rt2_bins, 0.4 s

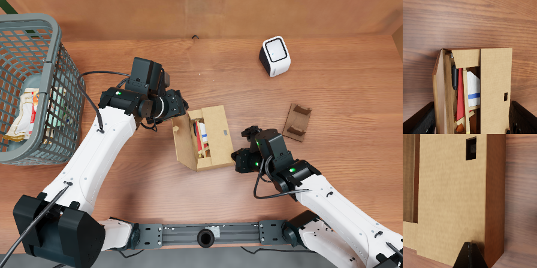R 230 -81 71, 35 52 -78, 13 -85 -51, 0. L 352 92 175, 32 -41 -85, 11 -88 47, 54. Camera 60 30 793, 33 -1 -95, -3 -100 0

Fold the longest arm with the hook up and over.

0 128 128 128 128 128 128 255 133 98 130 142 140 124 111
